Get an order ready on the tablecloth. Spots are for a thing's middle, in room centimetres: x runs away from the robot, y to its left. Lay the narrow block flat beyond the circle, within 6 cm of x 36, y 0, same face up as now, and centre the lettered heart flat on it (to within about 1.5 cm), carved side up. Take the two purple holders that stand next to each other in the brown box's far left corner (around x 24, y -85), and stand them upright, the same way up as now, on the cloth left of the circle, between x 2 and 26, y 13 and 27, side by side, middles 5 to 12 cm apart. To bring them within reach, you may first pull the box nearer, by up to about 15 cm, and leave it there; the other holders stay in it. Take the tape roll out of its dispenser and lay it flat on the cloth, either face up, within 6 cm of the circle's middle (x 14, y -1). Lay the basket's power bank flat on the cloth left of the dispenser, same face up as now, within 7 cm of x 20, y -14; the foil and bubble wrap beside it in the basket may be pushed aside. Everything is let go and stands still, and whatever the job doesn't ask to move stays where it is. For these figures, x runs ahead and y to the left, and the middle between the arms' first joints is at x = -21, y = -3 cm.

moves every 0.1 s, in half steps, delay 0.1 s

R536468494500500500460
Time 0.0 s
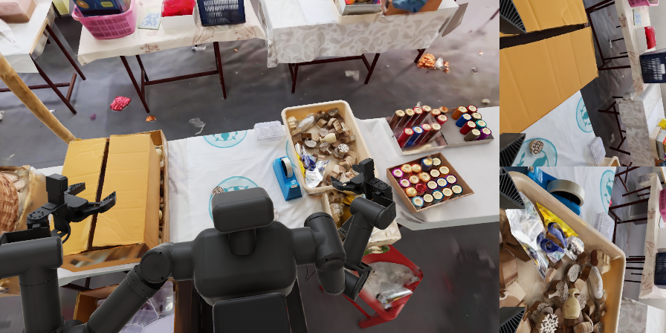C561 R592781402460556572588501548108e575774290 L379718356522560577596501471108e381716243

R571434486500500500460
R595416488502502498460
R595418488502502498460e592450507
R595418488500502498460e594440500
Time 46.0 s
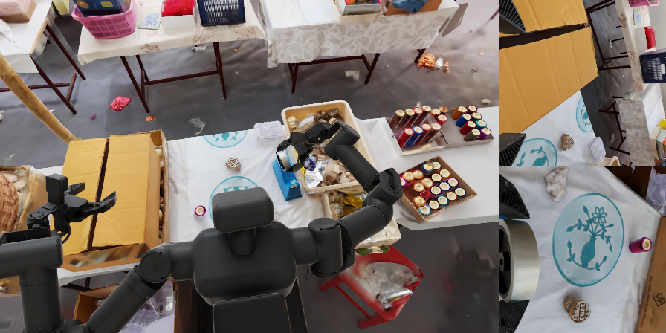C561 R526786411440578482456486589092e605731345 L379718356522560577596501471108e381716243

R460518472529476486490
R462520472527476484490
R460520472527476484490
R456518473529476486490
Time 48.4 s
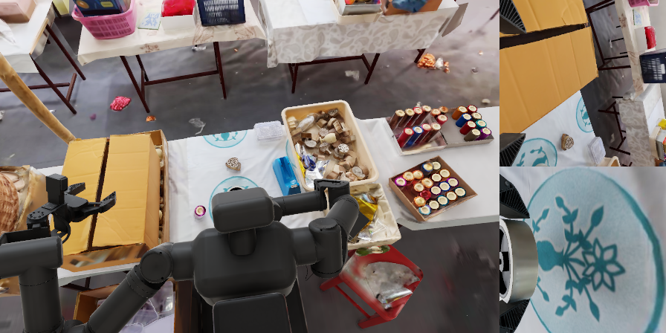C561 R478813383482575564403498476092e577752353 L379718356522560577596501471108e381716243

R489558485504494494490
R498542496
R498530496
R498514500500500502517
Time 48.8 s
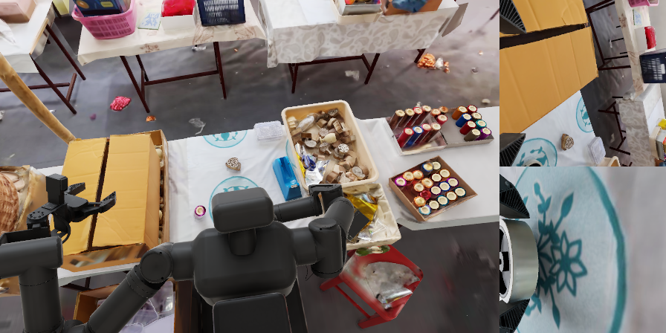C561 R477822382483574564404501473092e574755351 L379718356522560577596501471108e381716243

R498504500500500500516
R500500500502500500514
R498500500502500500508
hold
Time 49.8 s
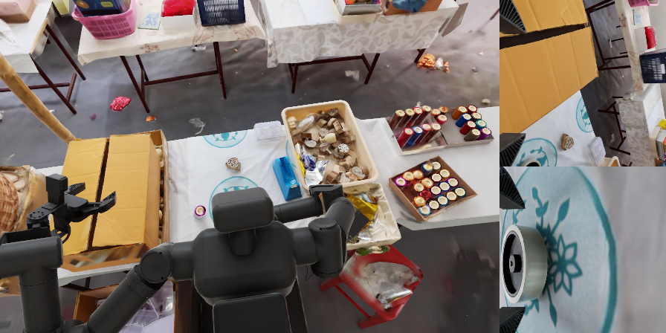C561 R480815378484578561403501474108e577752352 L379718356522560577596501471108e381716243

R567400492472498494476
R580404503470502492480
R578402503470502492491
R580402505472500492500e563396514
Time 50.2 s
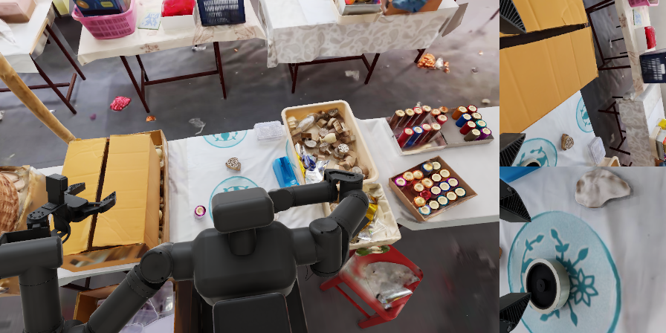C561 R493800373489590541404500473084e587739356 L379718356522560577596501471108e381716243

R580404505472500492500e560392506
R580404507473502490500
R578404505472502492500
R545442511486502497500
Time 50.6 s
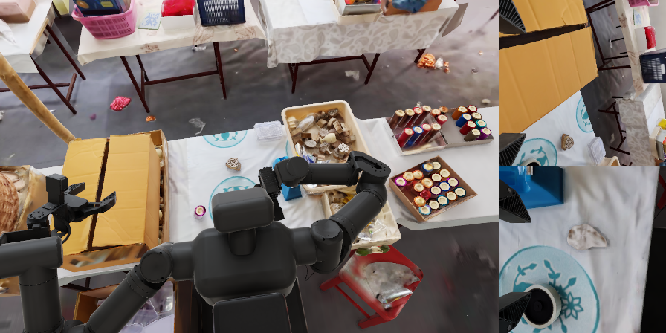C561 R510782370495599516404500472084e598722357 L379718356522560577596501471108e381716243

R515478517e510474497
R502496502e502488502
R502498502
hold
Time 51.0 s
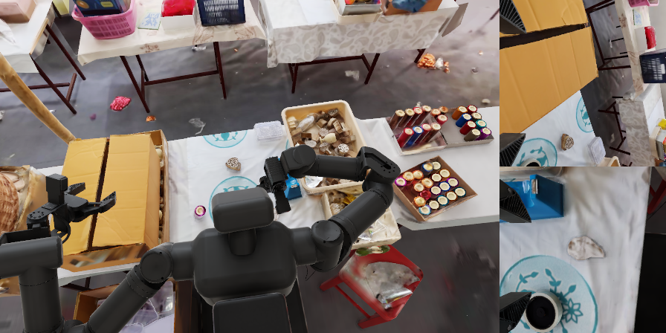C561 R514777372496599513404500473084e601716355 L379718356522560577596501471108e381716243

hold
R508502502500502498500e504498496
R527510510498508498500e517494485
R555520519496518498500e534486466
R583528527496526496500e549480449
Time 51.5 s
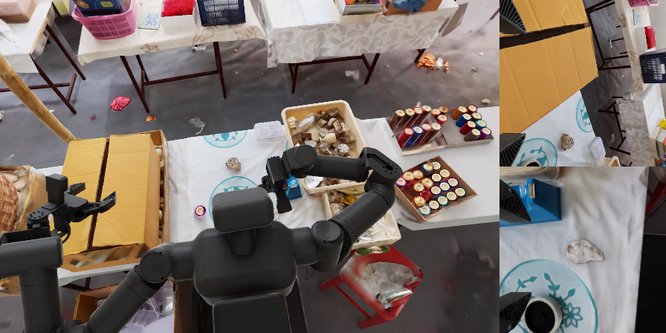C561 R517778373497599512403500477084e604715353 L379718356522560577596501471108e381716243

R609534527494532494500e558476431
R631538520492540496500e563472414
R649540513492546496500e564468396
R664540500492548496500e557466383
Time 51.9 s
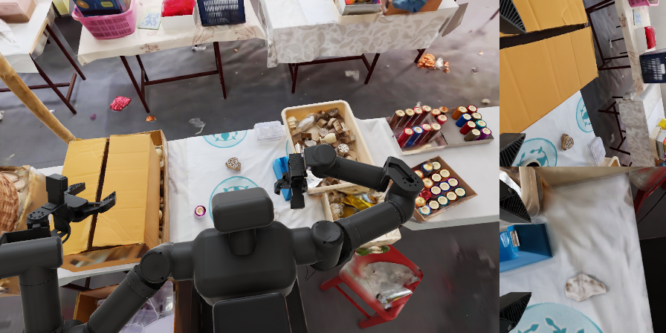C561 R540786377502600508400502501084e615710338 L379718356522560577596501471108e381716243

R669538484494550498500e548466371
R670534466494554500500e536466362
R664532446494554502500e522470361
R652526435498552502500e508474362
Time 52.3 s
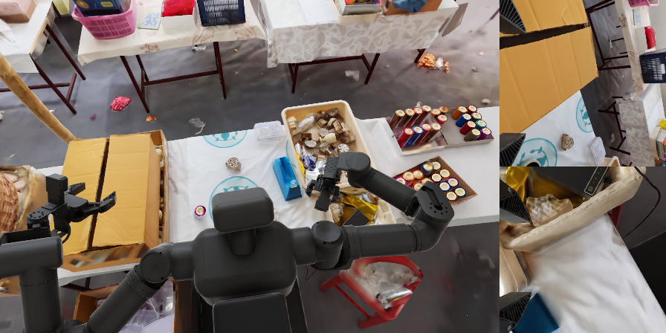C561 R573793373504600502407503537084e624703312 L379718356522560577596501471108e381716243

R635522428498550502500e496476370
R615518423498546504500e487480383
R595514426500540504500e480484397
R574512434502532502500e479488415
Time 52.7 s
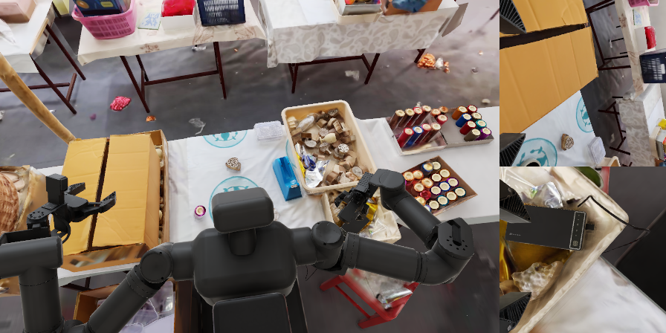C561 R599798358502600499425502566084e623699288 L379718356522560577596501471108e381716243

R549508449502524502500e482492439
R528504470500514502500e488496463
R511502489e495500486
hold
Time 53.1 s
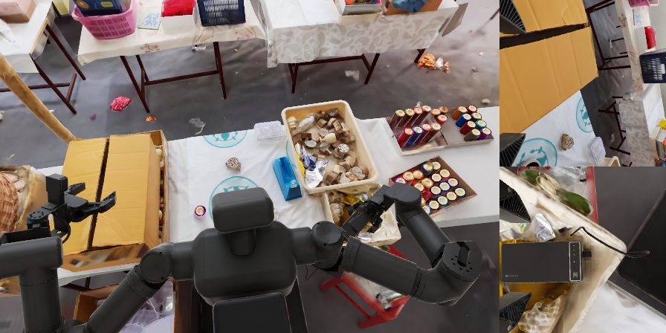C561 R608800349500600499435501576084e620697276 L379718356522560577596501471108e381716243

hold
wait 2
R500528504
R500558508
R500570506500498500500
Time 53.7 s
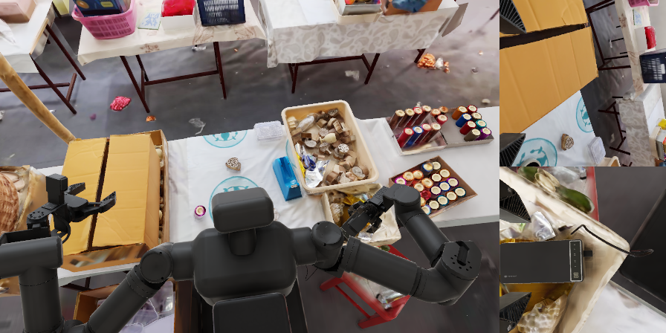C561 R608805350500600500435500576084e621698278 L379718356522560577596501471108e381716243

R498556502
R498544500
R500538500
R500538500
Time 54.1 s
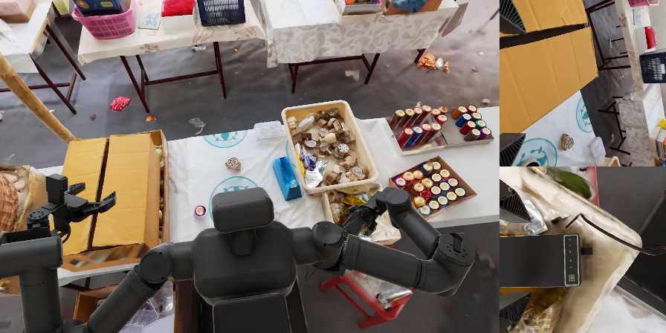C561 R608814351500600501435500576084e623701283 L379718356522560577596501471108e381716243

R500524498
R500508498
R500502500498500500460
R500502502500500500460
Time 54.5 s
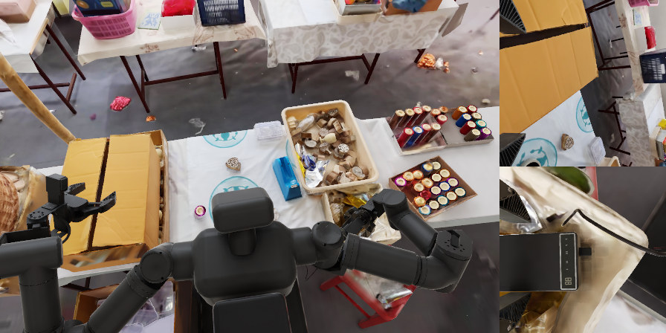C561 R608818351500600500435500576080e623701285 L379718356522560577596501471108e381716243

R500500502500500500460
R502500500500500500460
R502500500500500500460
R502500500500500500460
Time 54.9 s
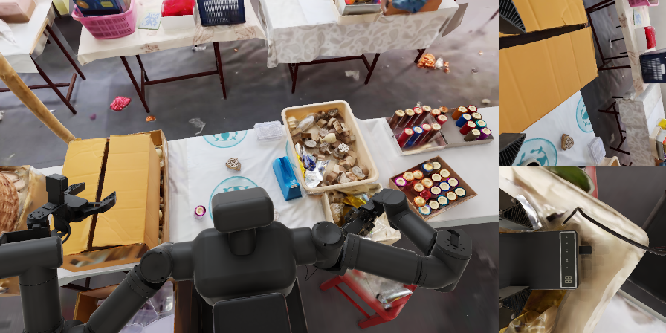C561 R608818351500600500435500576068e623701284 L379718356522560577596501471108e381716243

R502454500
R502406500
R495384516
R489384519
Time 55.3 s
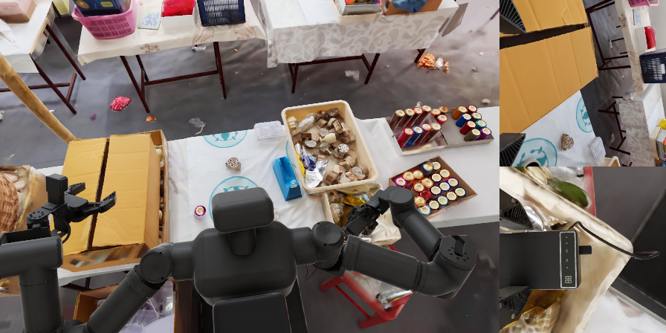C561 R608807349500600498435501576068e622699280 L379718356522560577596501471108e381716243

R466396528
R450404539
R431412544
R429418548
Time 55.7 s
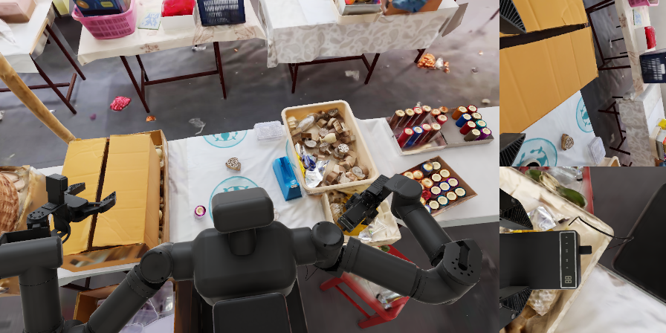C561 R600786354500600499436501576068e621697277 L379718356522560577596501471108e381716243

R454452531
R485482515
R500496502
R500496502
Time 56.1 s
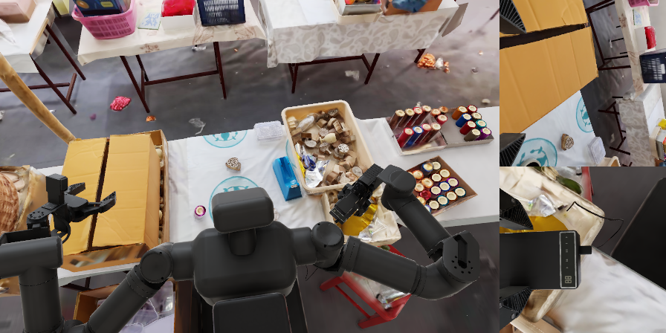C561 R593778358500600500435500576068e622698280 L379718356522560577596501471108e381716243

R500496504
R500496504
R500496504
R500496504
R500496504
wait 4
R473504512500494500490
R448508527500488500490
R434512532500484500490
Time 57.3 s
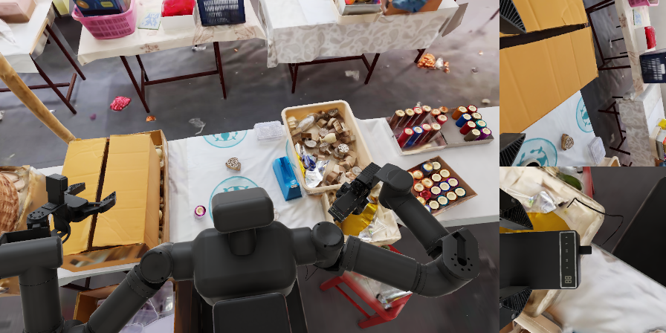C561 R589779361500600500433500574068e622698283 L379718356522560577596501471108e381716243

R459508520500490500490
R459508518498490500490
R448510525498490500490
R434512530500486500490
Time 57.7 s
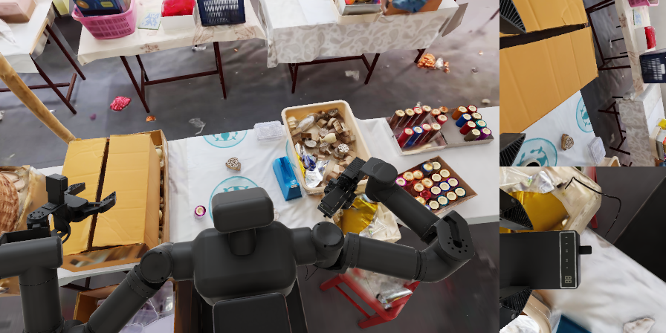C561 R577780367500600500427500568068e624700295 L379718356522560577596501471108e381716243

R461510516500490500490
R459510516500490500490
R446512525498488500490
R434512530498484500490
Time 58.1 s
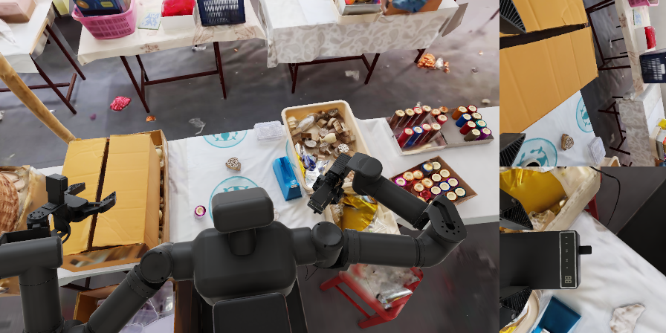C561 R569781371500600500423500563068e625702305 L379718356522560577596501471108e381716243

R461508518500492500490
R463508518500492500490
R448512527500488500490
R436514532500486500490
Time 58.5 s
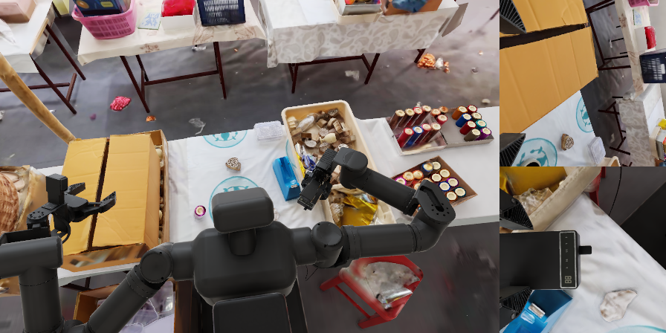C561 R557783377499600500417499556068e623704319 L379718356522560577596501471108e381716243

R461510518498492498490
R461510518498492498490
R448512527500488500490
R438512532500486500490
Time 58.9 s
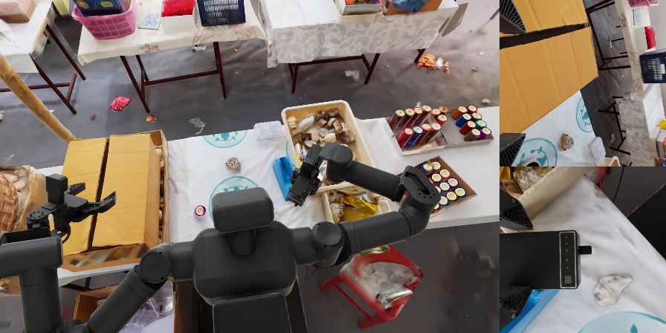C561 R549785382500600500414500551068e619706331 L379718356522560577596501471108e381716243

R463508520500492500490
R461508520500492500490
R448512529500488500490
R436512534500486500490
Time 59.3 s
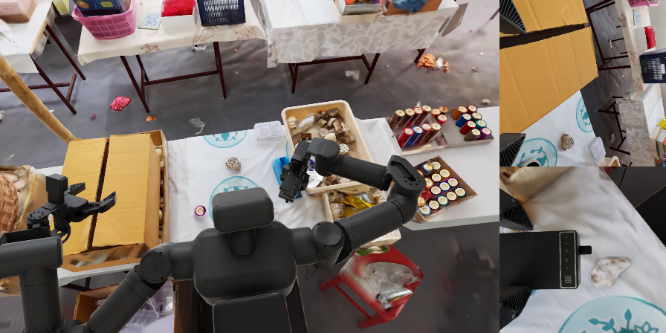C561 R537786388500600500410500543068e613709343 L379718356522560577596501471108e381716243

R463508522500492500490
R463508520500492498490
R448510529500488498490
R434512534500486500490
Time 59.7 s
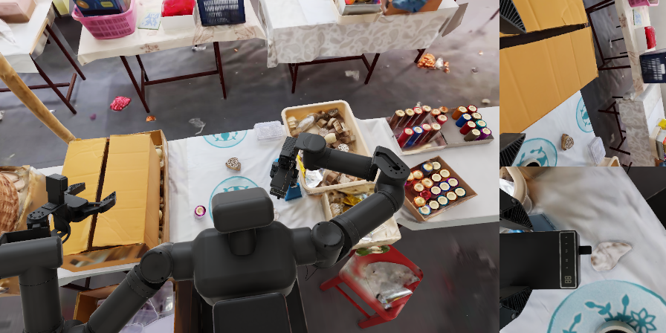C561 R527788393500600499407500536068e605711353 L379718356522560577596501471108e381716243

R463508522500492500490
R463510522502492500490
R450514529502488500490
R436516532500486500490
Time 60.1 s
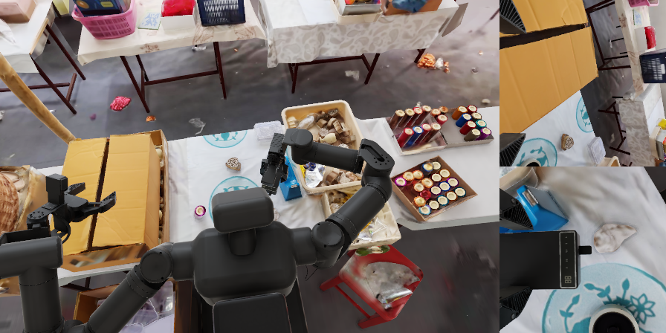C561 R517790398500600500404500529068e596712361 L379718356522560577596501471108e381716243

R463510522500492500490
R471528518500494500490
R469548520500492498490
R473542510500494498490
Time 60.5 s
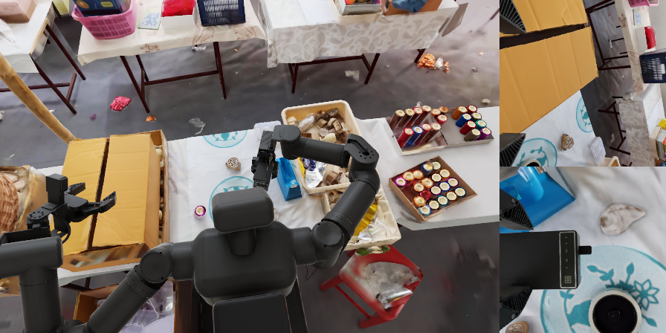C561 R508795403500600500403500523068e588714366 L379718356522560577596501471108e381716243

R490544503
R500554502
R504566496
R502564494
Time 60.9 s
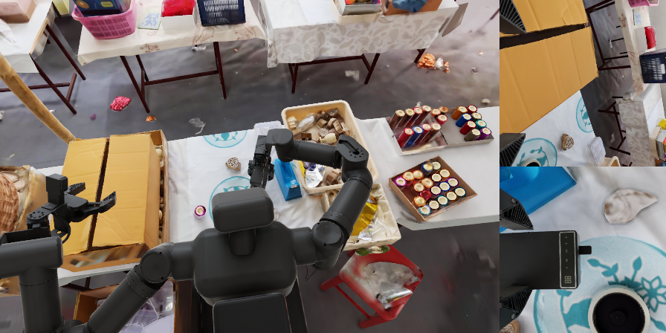C561 R507805404500600501403500523068e583718368 L379718356522560577596501471108e381716243

R502560496
R502558496
R504544496
R504530496
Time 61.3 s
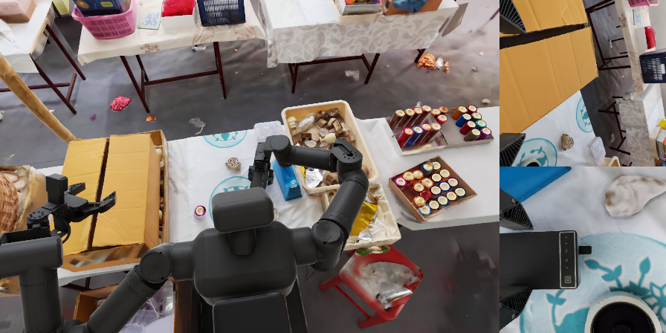C561 R507815403500600500403500523068e581722368 L379718356522560577596501471108e381716243

R502524498
R502524498
R502516498498498500516
R502508498498498500516
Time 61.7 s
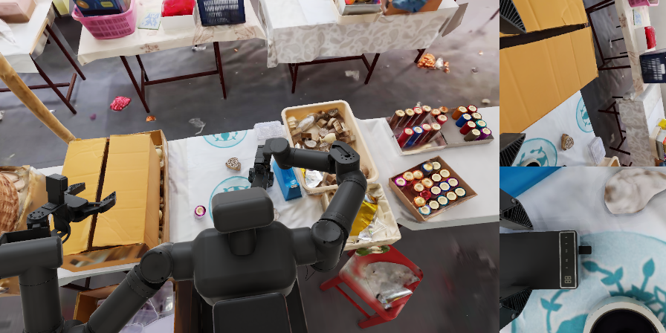C561 R507819403500600500402500522069e581724368 L379718356522560577596501471108e381716243

R502504500500500500514
R502502498500500500506
R502502498
R502504498
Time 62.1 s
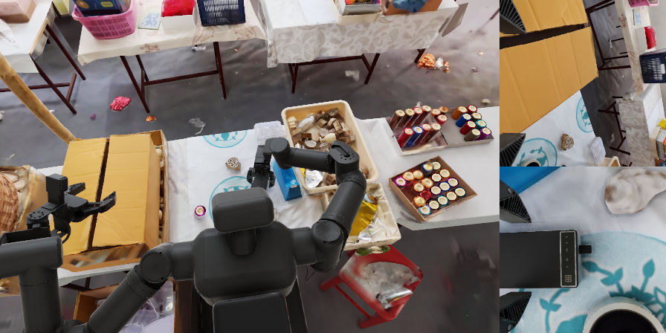C561 R507819403500600500402500522083e581723368 L379718356522560577596501471108e381716243

R504504500
R504504500
R502456498
R502408498
R500382508502500500460
R502382506502500500460
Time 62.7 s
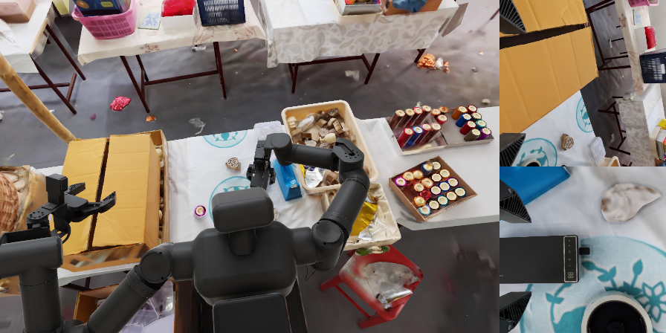C561 R507807403500600499402501522079e583719367 L379718356522560577596501471108e381716243

R528392502502500502460
R558400501504500502473
R546444503502500500486
R514484503502500500493e510482497
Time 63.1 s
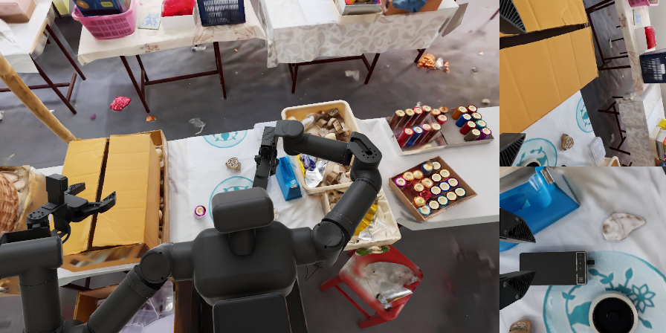C561 R514785403499600500402499522032e590711365 L379718356522560577596501471108e381716243

R502504498
R504504498
R504506498
R502506496
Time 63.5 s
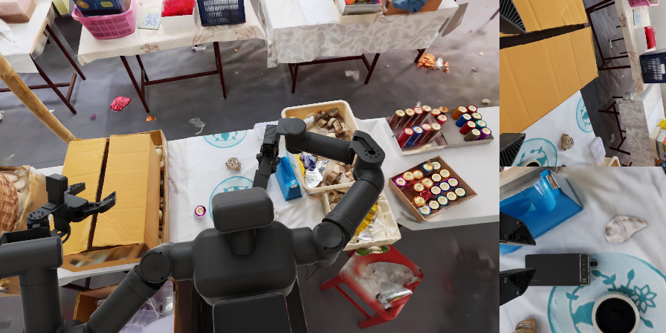C561 R514785403499600501402499522030e591709365 L379718356522560577596501471108e381716243

R502506496
R504506498
R504506498
R504506498
R504506498
R504506498
R504506498
R502504498
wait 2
R510502507498506500500e504498496
R533500524498524504500e521496487
R565498552497548510500e542490468
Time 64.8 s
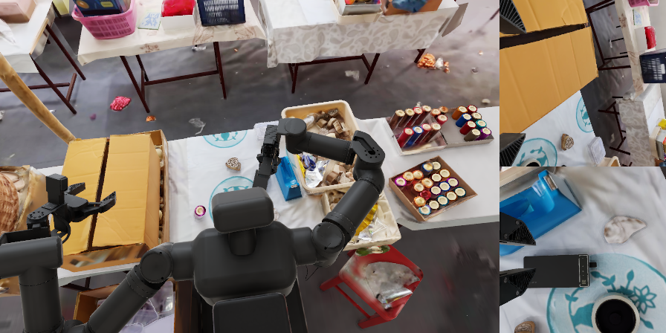C561 R515785404499600500403499526030e593708363 L379718356522560577596501471108e381716243

R606494574499570514500e561484452
R649492591503588516500e574482434
R694490598505602518500e579482417
R741490589509612517500e578484402
